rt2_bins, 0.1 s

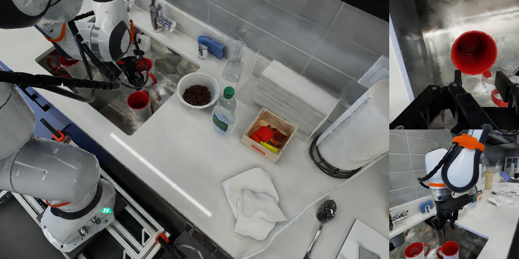R 375 205 42, -3 -6 -100, 13 99 -6, 47. Camera 82 -335 822, 34 29 -90, 66 -75 1

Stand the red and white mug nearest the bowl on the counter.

0 127 131 123 127 128 129 121
